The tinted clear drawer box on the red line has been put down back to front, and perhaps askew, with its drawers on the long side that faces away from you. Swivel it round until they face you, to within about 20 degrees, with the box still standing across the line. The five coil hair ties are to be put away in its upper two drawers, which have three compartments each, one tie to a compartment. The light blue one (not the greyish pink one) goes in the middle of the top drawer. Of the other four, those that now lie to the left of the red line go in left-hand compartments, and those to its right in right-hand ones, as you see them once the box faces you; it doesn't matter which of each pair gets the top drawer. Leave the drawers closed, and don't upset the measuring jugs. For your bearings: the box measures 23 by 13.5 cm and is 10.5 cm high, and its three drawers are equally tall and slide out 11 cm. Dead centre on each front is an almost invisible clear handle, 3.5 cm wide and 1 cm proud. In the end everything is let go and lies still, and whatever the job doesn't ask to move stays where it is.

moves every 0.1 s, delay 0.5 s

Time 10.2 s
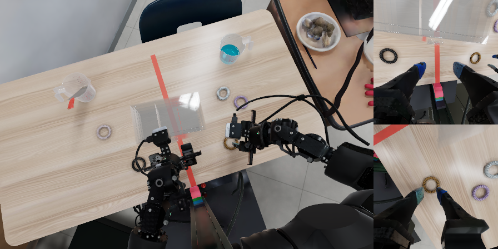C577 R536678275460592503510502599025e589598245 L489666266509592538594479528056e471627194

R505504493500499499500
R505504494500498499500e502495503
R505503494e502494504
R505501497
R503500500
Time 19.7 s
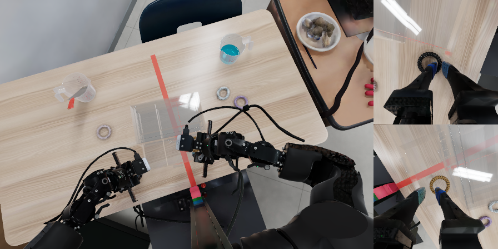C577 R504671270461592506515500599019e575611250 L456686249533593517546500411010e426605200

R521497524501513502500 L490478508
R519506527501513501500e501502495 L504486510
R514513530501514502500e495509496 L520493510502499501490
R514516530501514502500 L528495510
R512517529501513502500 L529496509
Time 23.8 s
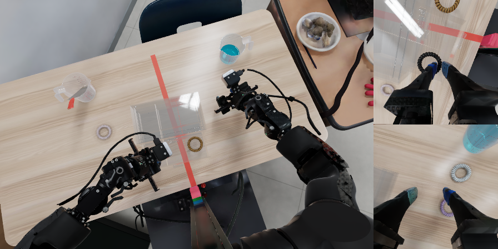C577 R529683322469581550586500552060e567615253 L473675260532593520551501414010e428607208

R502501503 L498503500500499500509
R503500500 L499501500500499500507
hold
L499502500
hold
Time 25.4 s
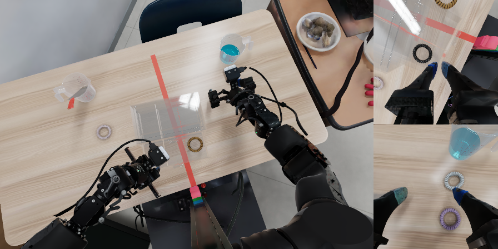C577 R529683329474574562592500539093e561617254 L474673250533592520564493423004e426606201

L498518506501480498500
L498512511501480497500
L495505519502479497500
L495502523502479497500
L495500524502480498500
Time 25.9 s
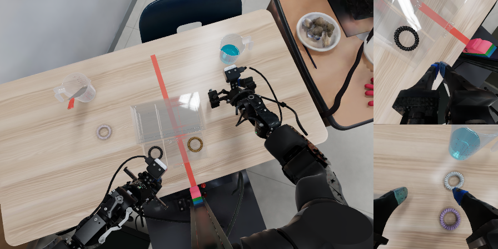C577 R529683329474574562592500539093e561617254 L475679245532591527580489441000e427605195

L494500525502480498500
L494500525502480497500e516515500
L494500526502480498500e517515500
L494500525501479498500
L494499524502479497500
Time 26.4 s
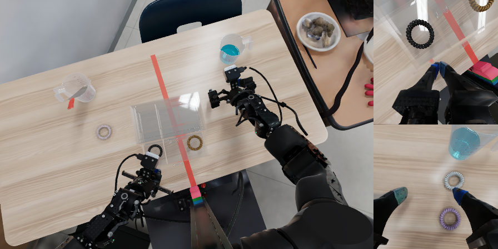C577 R529683329474574562592500539093e561617254 L473682253524589540595486473000e432611194

L494499524502481497500
L493499524502482498500
L495499520501490499500
L496499517501496500500
L497499509e508505501
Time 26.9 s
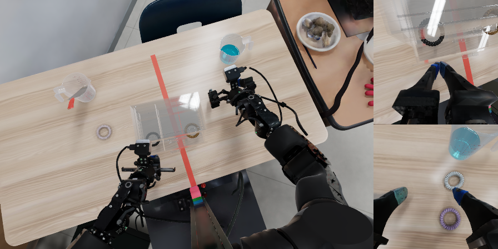C577 R529683329474574562592500539093e561617254 L470682264513587548598482507000e439617195

L499499502e508504495
L502494491499500499514
L505488483497501499511
L515481485496502499526
L522478491495502499518
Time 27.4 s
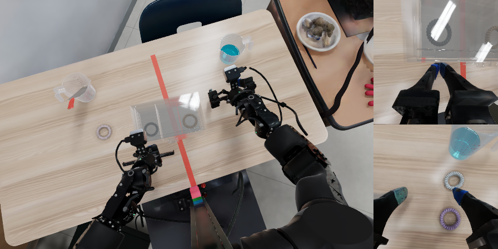C577 R529683329474574562592500539093e561617254 L468682272506586550596480522000e443621198

L519483497497502498511e511506499
L518485502499502498519e516508500
L517487501497500498518
L517486503498501499511
L514487505499501499500
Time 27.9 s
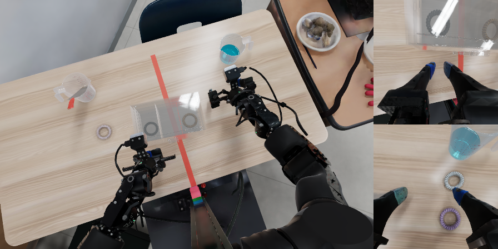C577 R529683329474574562592500539093e561617254 L472677266507589544595481524027e444621196

L512491502e516507500
L509492502500501500510e520507497
L509494500499500498510
L507494501499501499506
L506494502
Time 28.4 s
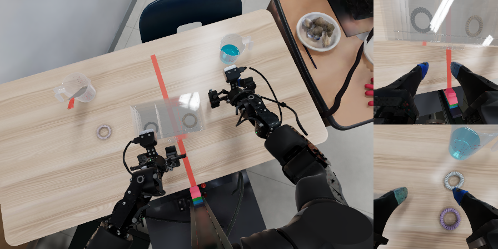C577 R529683329474574562592500538093e561617254 L480671266509591540595481523046e449623197

L507493504500500500500e518505499
L509493502e522506497
L506496500
L502498500
hold
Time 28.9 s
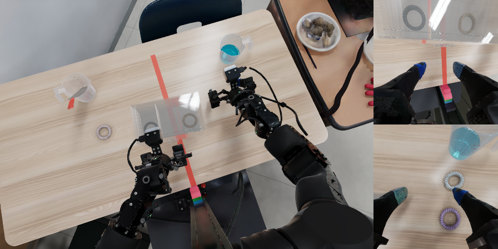C577 R529683329474574562592500538093e561617254 L483668267509592538596481522056e455625198

hold
hold
R500506508 L501506509
R501512516 L502512518
R500514514 L501515520500501500500
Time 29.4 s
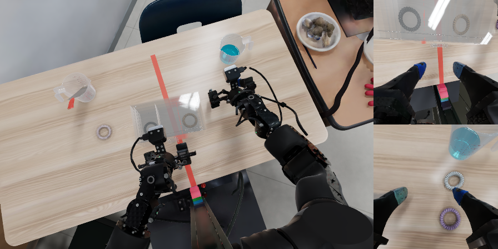C577 R529684329475575562592500538093e559616255 L485667267510592538595480523056e460627199

R499513508 L500514517e517503511
R500513502 L499513513e516503507
R500511500 L500511510
R499507499 L499507505499499500460
R500505497 L499502504500499500460
R500503497 L500500502500500499460
R500503497 L499500501500500500466
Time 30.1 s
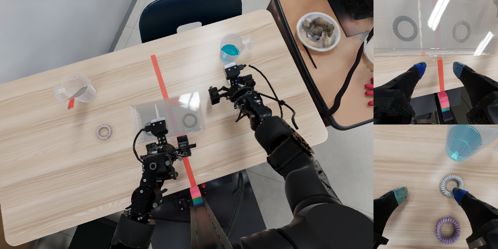C577 R530689334475574562593500537093e551615260 L486673274511592538596480521056e463628203

R499503496 L499500502500499500466
R500503497 L499500502500500500466
R499503494 L501500491
R501502494 L503500480499500500490
R502503490498499500488 L508500470498500499490
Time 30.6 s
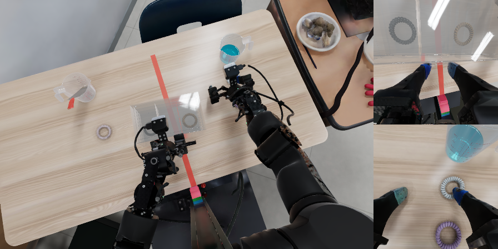C577 R530690335475573563593500537093e546614263 L485675275511592537596480521034e465628203

R502502490497498500488 L508500467497500499490
R502503487496495499476 L509500465497501499490
R502503484495493498482 L509500464496501499490e510494469
R502504483494491498474 L508500467497501499490e512494471
R501504482493489497482 L507500471497501499490
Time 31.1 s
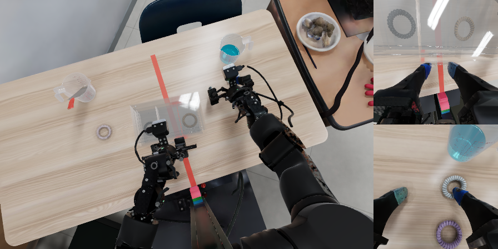C577 R530690333475574563592499539089e549615261 L487675270511592537595479522034e465628199

R501504483493489497477 L505500482498501499518
R500505483493489497486 L502500492498501500518
R500504486494490498485 L498490496501500497515e503497491
R499504486494491498491 L495480495503500494500e501494486
R499504489495494498494 L487472497504499494500
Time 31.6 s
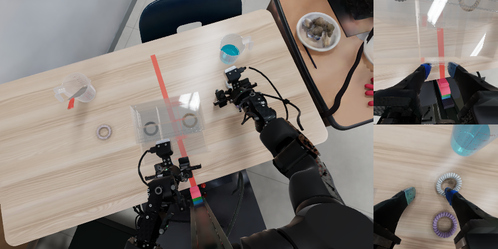C577 R532690329471578555588499548051e557615258 L490675255512594533595479522034e467626187

R498504491497497499500 L481469500505500495500
R498504493498498499500 L473477508505502499495
R499505493498498499500 L468487512504503503495
R499505493 L465492515504503505500
R498504493 L464495515504503505500
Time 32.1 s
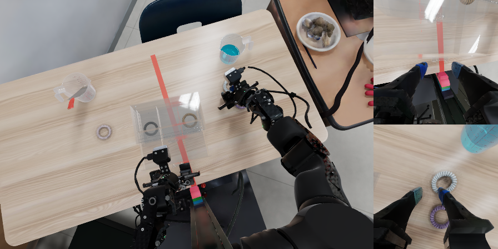C577 R532690325467582546581499559031e560614259 L488669252518592534594473522050e466624183

R498504494 L464498514503503505500
R499504494 L464500515502503506500
R498504495 L477500510501502504500
R499504495 L477500509502502503494e482495506
R499503495 L473501511502503503494e479494506
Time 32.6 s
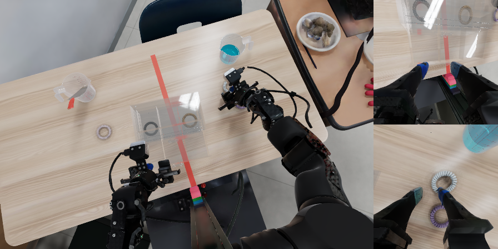C577 R532690325467583546580499560031e560614259 L473662258518590541595474515046e458623183

R499503495 L461501515503502506500
R499503495 L476500510502501503500
R499503496 L477504508502502503500
R499503496 L474507512503504504500
R499503496 L464509514502502506500
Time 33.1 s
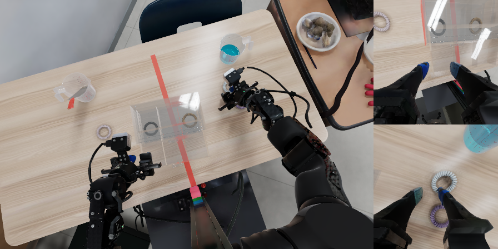C577 R532690325467583546580499560031e560614259 L459662263513589543598481510041e450621187

R499503496 L478506509501501503500
R499503496 L480510508502502503493
R499503496 L477517510503503504493
R499503496 L470521511502503505500
R499503496 L481515505500502503500
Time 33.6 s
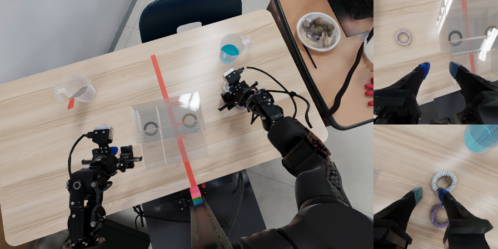C577 R532690325467583546580499560031e560614258 L445664269509588547599488505040e445620191

R499503496 L485516504500502503500
R499503496 L487519505501503503500
R499503496 L487520504501502503500
R499503496 L489517503
R499503496 L493513503500502501500
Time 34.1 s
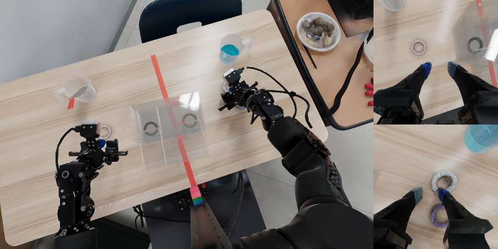C577 R532690325467583545580499560031e560614258 L433670274505586550600493502034e442619195

R499503496 L496508502
R499503496 L498507502500501501500
R499503496 L498507502
R499503496 L499508502500502501500
R499503496 L498507501
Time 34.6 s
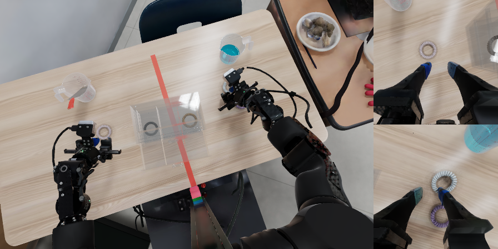C577 R532690325467583545580499560031e560614258 L426677276502585552600498499034e441619199

R499503496 L498507501500502501500
R499503496 L497507502
R499503496 L500506501
R499503496 L502503500
R499503496 L502502500
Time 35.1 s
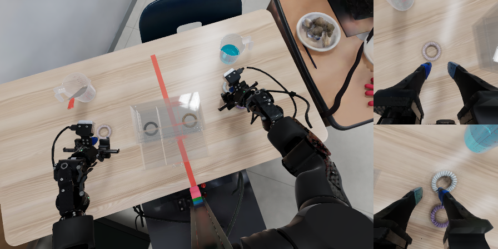C577 R532690325467583545580499560031e560614258 L424680277501585553600500498034e440619201

R499503496 L502501500
R499503496 L502501500
R499503496 L503501500
R499503496 L502500500
R499503496
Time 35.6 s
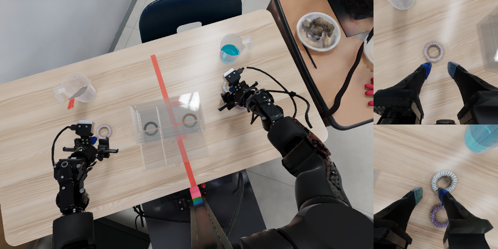C577 R532690325467583545580499560031e560614258 L423682278501585553600501497034e440619203

R499503496
R499503496
R499503496
R499503496
R499503496
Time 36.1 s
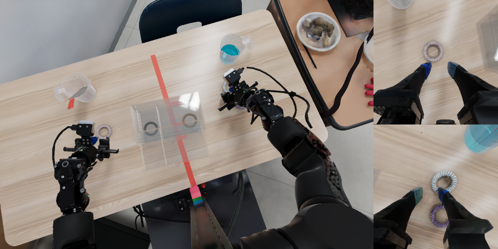C577 R532690325467583545580499560031e560614258 L423682278501585553600501496034e440619203

R499503496
R500498498498502500500
R500493500498505500500
R500494508499509500500
R501495518501513500500
R501500519502511501500
R502503515503506501500
R504504511503503500500
R505504507
R506502505501502499470
R506500504501502499470
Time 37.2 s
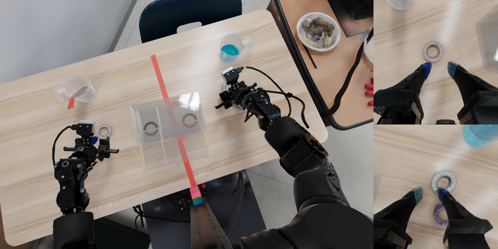C577 R531690326472585545586501551030e558614259 L423682278501585553600501496034e440619203

R502500501500501499483
R502500501500501499487
R501500501500501499487
R502500501500501500487
R501490501
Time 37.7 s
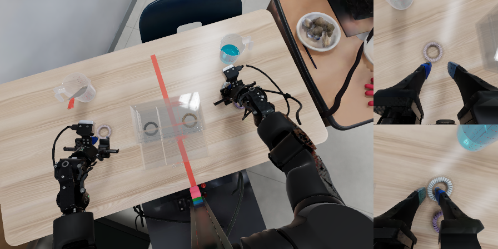C577 R531692328473584548587501549014e553614261 L423682278501585553600501496034e440619203

R501479501
R497465498502498500490
R492450501506496501490
R481447493507490503490
R474452483506486503490
R472457476505485502490
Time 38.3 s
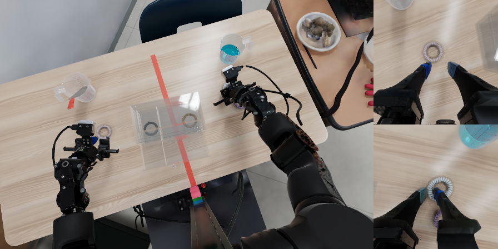C577 R531691324474587542586502551013e557614259 L423682278501585553600501496034e440619203

R472457476506485502490
R475462479506487502490
R477468483505489502490
R480471487505490502490e505498497
R480474486505490503490e503499497
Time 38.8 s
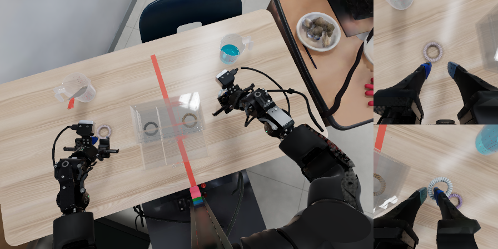C577 R523675311466587535574502567013e571612252 L423682278501585553600501496034e440619203

R478477484505490503490
R477479483504490503490
R478483482504490502490
R477486482504490502490
R475488480504490503490
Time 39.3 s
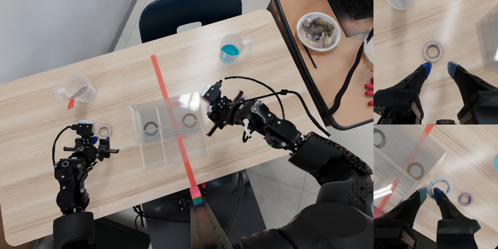C577 R512664295459587526556502583013e576610249 L423682278501585553600501496034e440619203

R475490480504490504490
R475493479503490503490
R475495480503490503490
R476494483503491504490
R480494488503493503490
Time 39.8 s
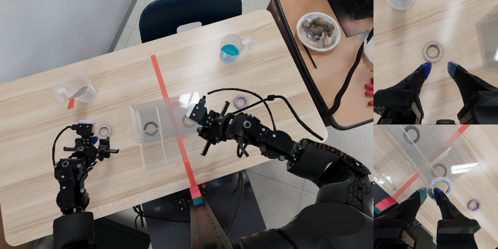C577 R503662281456588517539501592013e575612248 L423682278501585553600501496034e440619203

R483494492503495503490
R485493496503496504490
R487492499503497504490
R490492503503499503490
R491492505503500503490
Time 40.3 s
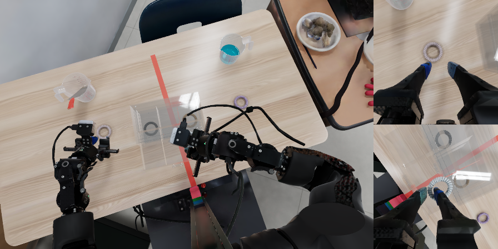C577 R494663267454588508521502598013e571615248 L423682278501585553600501496034e440619203

R491492506504500504490
R490492505503500504490
R490492505503499504490
R490493505503499504490
R491494505503500503490
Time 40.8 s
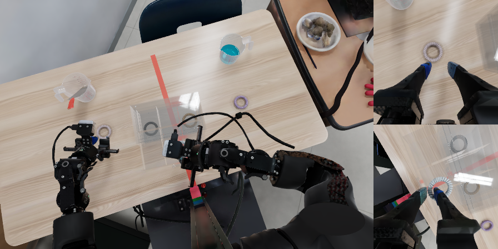C577 R491664262453588504514503599013e569617248 L423682278501585553600501496034e440619203

R492493508503501503490
R495493511503502503490
R496493513503503503490
R496493513503503503490
R496493512503503503490
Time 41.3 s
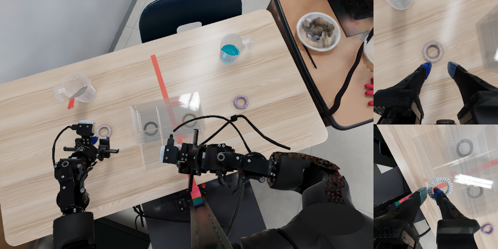C577 R488664258453588502510503599013e567618247 L423682278501585553600501496034e440619203

R496493512504503503490
R497494509503502503490
R498496506
R499497504
R499498502
hold
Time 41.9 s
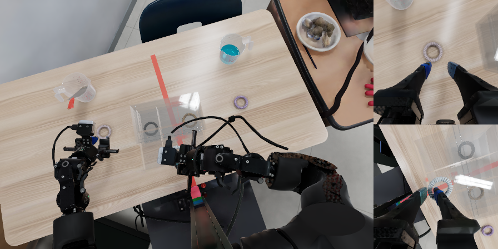C577 R488663259452588503510502599013e567618248 L423682278501585553600501496034e440619203

hold
hold
hold
R496504504 L502508505
R492508508 L504515509
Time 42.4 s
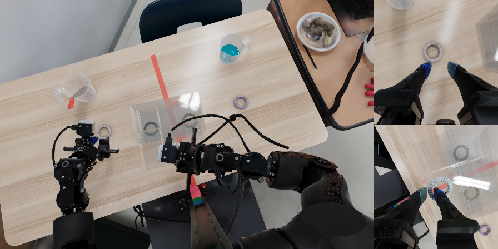C577 R487662260451587505511501599013e566618248 L423682278501585553600501496034e441619204

R492512508500499499490 L505520512
R494513506 L504520512
R497516504 L502516510
R498519503 L501513507
R499517501 L499508505
R500513499 L500506503
R500507498499499500514 L500503502501500500466
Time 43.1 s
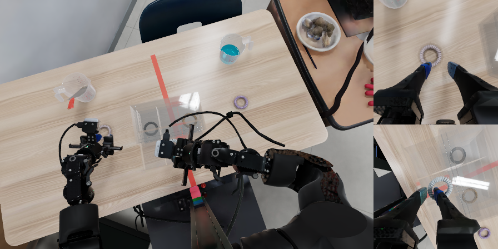C577 R485665264450587506512500599013e564618249 L425688282501585553600501496034e442620209

R500504497499499500507 L500502501500500500466
R500503497499499500505 L500501500500500501480
R500502497 L500500500500500501489
R500502498 L500500500500500500489
R500502498 L500500500500500500489
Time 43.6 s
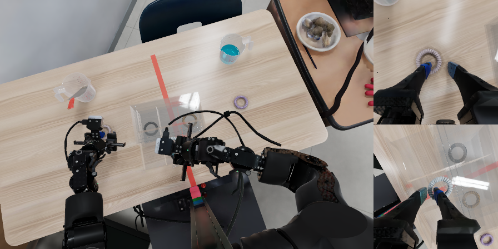C577 R484671266450586506512500599014e563619249 L425692284501585553600500497020e444620215

R502491498 L499491495
R502478499 L499483489
R512470507500502500500 L500471483
R523470517501505499500 L501464480
R531481523501508498500 L507468484501506500490
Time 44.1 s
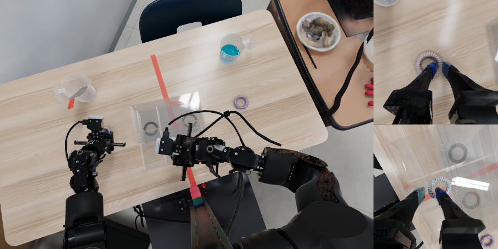C577 R484671265450587505511500599020e564618249 L426692284502585553600501496011e443620211

R530491523500509499500 L509475489501511501490
R532497523500509498500 L509479490501512501490
R521498515500506499500 L506486492500507500490
R521499514500505499500 L508487492500507500490
R525499516499507500500 L511485491501510500490
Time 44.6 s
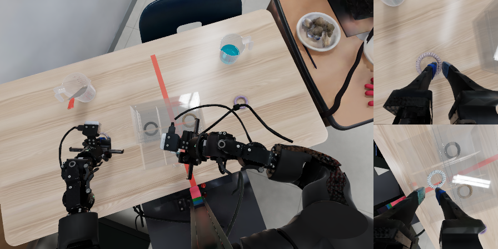C577 R492661269452587506515501599020e569615250 L428681276503585552600500493011e441620201

R534500522499509498500e516490493 L513483488500512501490
R523501515499506498500e509495494 L508487492500508501490
R523502515499506498505 L510488494501508500490
R527501516499507498505 L513487491500510500490e488486492
R535501523500509497500 L515486489500511500490e485483492
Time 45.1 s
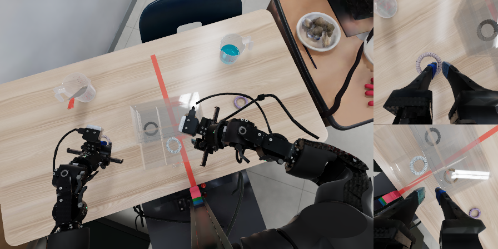C577 R506660280455588513529501596020e577609250 L433673271513585551597501474011e437616194

R523501515500506499500 L511491492500508501490
R523504515499506499500 L514493493500508500490
R526507516498507499500 L517492493499511500490
R535509522499509497500 L520491491499512500490
R524507515500506498500 L514494494500508500490e490489500
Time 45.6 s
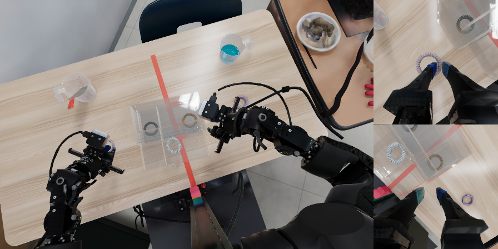C577 R517660288459590516539502592024e582605248 L438667267519585548592502460011e434612190

R522511513500507498500 L516496494500508500490e490489501
R523516515499508498500 L518496494500511501490
R530520518498509497500 L523493495500512500490
R519513513499506499500 L515495497500508500490
R516515513500506499505 L516497498500509500490
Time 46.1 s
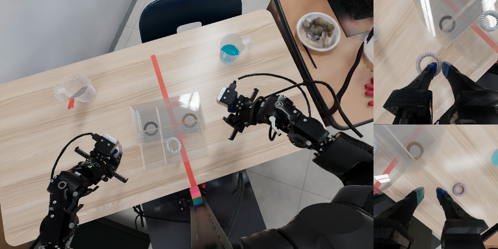C577 R529663296463591520549501587024e585602248 L446664264527586544585501447011e431608188

R517521514500507499505 L521499496500511500490e495497507
R522525515499509498500 L525498496501512500490e495496508
R514516509499505499500 L515498497500508501490
R508511506500503500500 L515498498500508501490
R506509506500503500500 L518498498500509500490
